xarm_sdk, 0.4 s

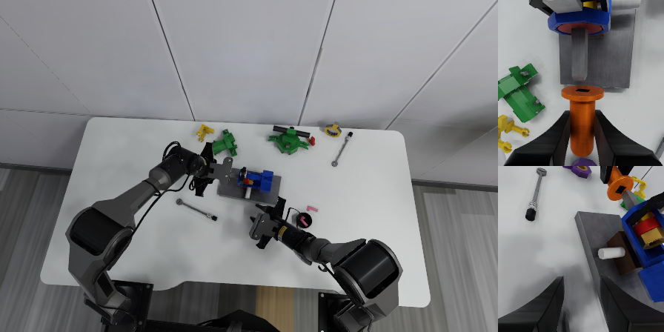R 269 -54 55, 53 60 -60, 85 -37 38, 37. L 386 95 87, 23 -18 -96, -96 14 -26, 25. Camera 58 -45 958, 38 3 -92, 5 -100 -1
right.set_servo_cartesian([269.2, -54.0, 55.2, 147.9, -45.1, 90.3])
right.set_gripper_position(315)
left.set_servo_cartesian([386.1, 95.0, 87.0, -164.9, -7.8, -100.4])
left.set_gripper_position(217)

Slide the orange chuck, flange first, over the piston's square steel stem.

right.set_servo_cartesian([272.3, -50.3, 53.3, 146.7, -43.7, 91.1])
right.set_gripper_position(321)
left.set_servo_cartesian([386.6, 93.7, 89.9, -164.9, -7.6, -100.0])
left.set_gripper_position(0)
